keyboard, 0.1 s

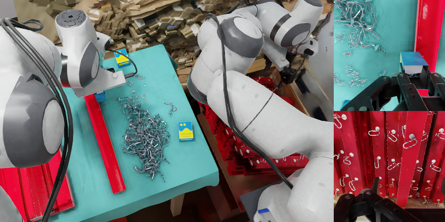R 406 1079 692, -11 98 -19, -40 14 91, 88. L -220 923 544, 0 100 2, -94 0 -34, 25. Camera 987, 0 89 46, 100 0 0

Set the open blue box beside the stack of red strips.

L> x25
